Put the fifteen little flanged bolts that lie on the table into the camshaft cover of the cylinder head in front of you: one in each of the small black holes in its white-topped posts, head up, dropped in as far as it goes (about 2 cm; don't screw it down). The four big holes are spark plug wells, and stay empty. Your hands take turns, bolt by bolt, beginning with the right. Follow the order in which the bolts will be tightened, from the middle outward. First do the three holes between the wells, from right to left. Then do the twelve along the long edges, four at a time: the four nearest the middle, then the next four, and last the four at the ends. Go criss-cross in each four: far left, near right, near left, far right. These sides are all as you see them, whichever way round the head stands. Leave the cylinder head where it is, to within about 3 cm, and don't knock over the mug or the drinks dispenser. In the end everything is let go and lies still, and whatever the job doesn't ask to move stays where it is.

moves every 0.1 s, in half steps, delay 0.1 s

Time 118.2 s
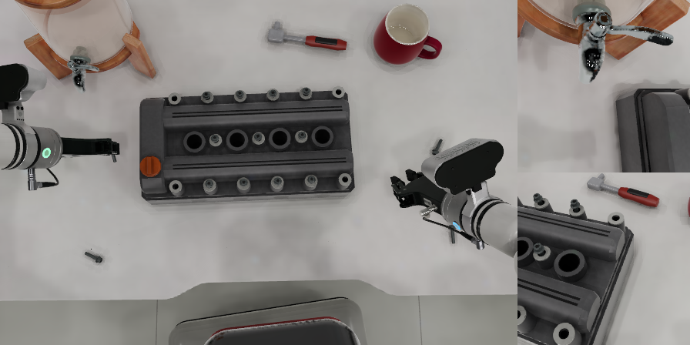C579 R561723291472588539590510542022e606656210 L442716305537590522593463496011e407642234

R540516460483506494500 L531488535518508494490
R542516460483506492500 L531490533518508494490
R548520453479506492500 L538490543524510494490
R539516466485504493500 L531494531518506494490
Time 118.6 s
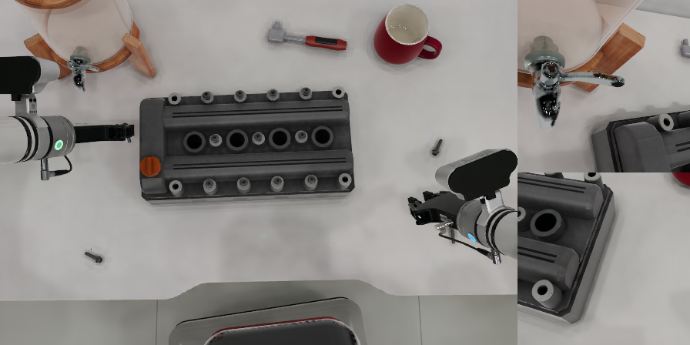C579 R570727282478593528592511536022e608654210 L449714314543584533590461483011e409644233

R535514471485506493500 L529494529518508496490
R539516462479508492500 L532492537526510496490
R541518462475508488500 L536494537530510495490
R535516469477508488500 L533500529530510495490
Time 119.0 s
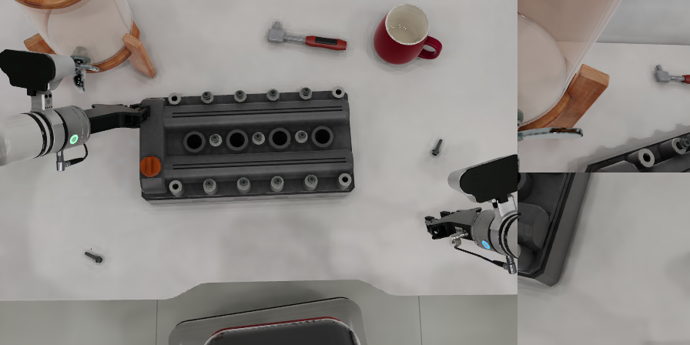C579 R577730275485598516595510530022e610652213 L456713321547577543588463470011e412648231

R530514475477506490500 L528500525530510495490
R528512475475508490500 L524502520528508495490
R522510480475508490500 L518504516528506497490
R518510482477506490500 L517504512528506499490
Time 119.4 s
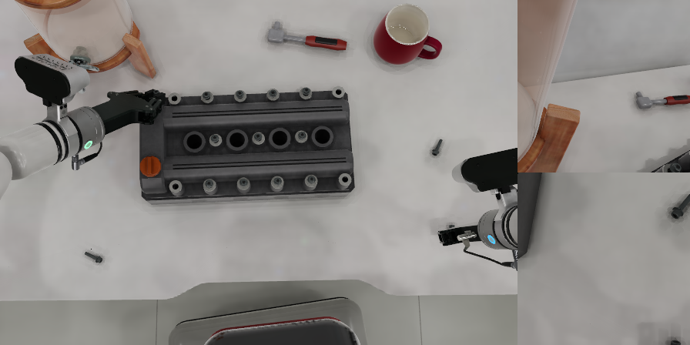C579 R582733270492600500597508523022e610652222 L461712326552565556584471454011e416654226

R515508487477506490500 L513506509528506499490
R513506489477508490500 L513508507528506499490
R506504495486504495500 L506508501516502499490
R503504494486504495500 L506508499516502499490
